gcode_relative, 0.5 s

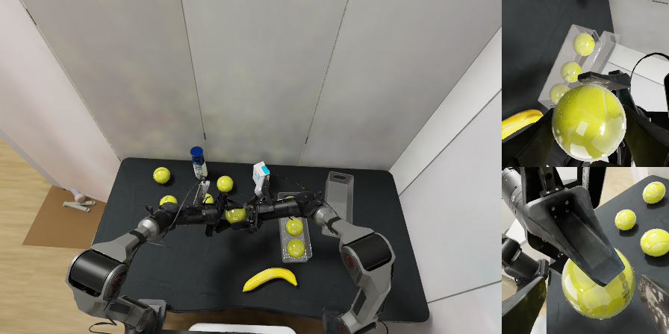R 290 35 197, -5 92 -39, 86 -16 -48, 91. L 297 45 196, 28 -82 -50, 50 -32 81, 64. Camera -91 0 1060, 55 0 -83, 4 -100 2

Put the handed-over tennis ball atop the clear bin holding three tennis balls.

T1 G91 G1 X-0.7 Y3.5 Z-2.1 A0.0 B0.0 C0.0 S92.1
T2 G91 G1 X0.0 Y0.0 Z0.0 A0.0 B0.0 C0.0 S48.8
